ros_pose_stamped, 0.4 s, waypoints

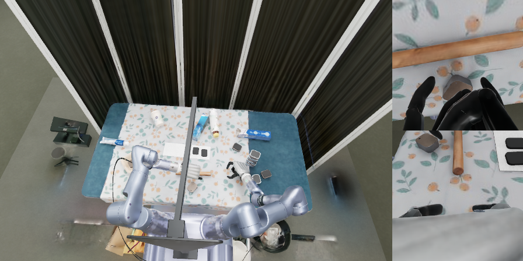R 351 -208 48, -7 76 -64, 100 5 -5, 44, tips -14 90 125, -25 127 141, -30 80 93, -38 85 71, -52 85 59. L 308 -1 53, -22 -6 -97, -10 -99 8, 65, tips 26 82 128, 41 136 138, 34 78 80, 43 82 63, 56 84 49. Camera -140 -34 1329, 52 3 -86, 7 -100 1
right_pose: {position: {x: 0.3514, y: -0.2078, z: 0.0480}, orientation: {x: -0.634, y: -0.648, z: -0.275, w: 0.321}}
right_gripper: {position: 0.0444}
right_thumb: {thumb_x: -0.0135, thumb_y: 0.0901, thumb_z: 0.1248}
right_index: {index_x: -0.0253, index_y: 0.1266, index_z: 0.1411}
right_middle: {middle_x: -0.0295, middle_y: 0.0799, middle_z: 0.0935}
right_ring: {ring_x: -0.0377, ring_y: 0.0849, ring_z: 0.0712}
right_little: {little_x: -0.0519, little_y: 0.0848, little_z: 0.0587}
left_pose: {position: {x: 0.3083, y: -0.0009, z: 0.0526}, orientation: {x: 0.992, y: -0.054, z: -0.109, w: 0.036}}
left_gripper: {position: 0.0645}
left_thumb: {thumb_x: 0.0255, thumb_y: 0.0823, thumb_z: 0.1280}
left_index: {index_x: 0.0409, index_y: 0.1365, index_z: 0.1380}
left_middle: {middle_x: 0.0341, middle_y: 0.0782, middle_z: 0.0801}
left_ring: {ring_x: 0.0434, ring_y: 0.0816, ring_z: 0.0634}
left_little: {little_x: 0.0561, little_y: 0.0836, little_z: 0.0486}

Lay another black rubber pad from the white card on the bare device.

right_gripper: {position: 0.0422}
right_thumb: {thumb_x: -0.0136, thumb_y: 0.0900, thumb_z: 0.1250}
right_index: {index_x: -0.0253, index_y: 0.1268, index_z: 0.1411}
left_pose: {position: {x: 0.3572, y: 0.0006, z: 0.0579}, orientation: {x: 0.971, y: 0.173, z: -0.144, w: 0.086}}
left_gripper: {position: 0.0702}
left_thumb: {thumb_x: 0.0254, thumb_y: 0.0825, thumb_z: 0.1278}
left_index: {index_x: 0.0410, index_y: 0.1361, index_z: 0.1380}
